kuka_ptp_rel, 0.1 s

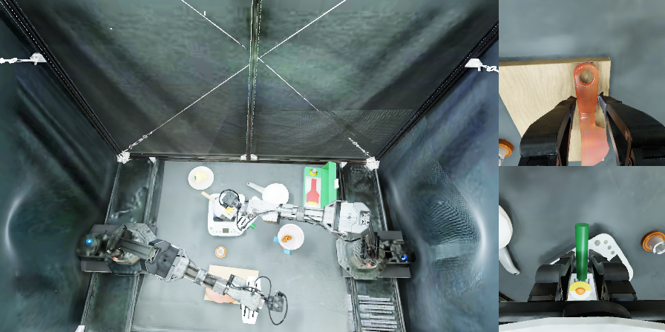R joints -13 25 -5 -2 62 23, 111 4 84, 7 11 -99, -82 57 1, 17. L joints -20 42 -24 2 76 -16, -174 -4 32, 6 6 -100, -99 12 -5, 22. Camera -206 16 1263, 43 -2 -90, 2 -100 3

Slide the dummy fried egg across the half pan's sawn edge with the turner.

R: PTP_REL {A1 0.04, A2 0.00, A3 0.01, A4 0.00, A5 0.05, A6 0.04}
R: GRIP(0.0)
L: GRIP(0.0)
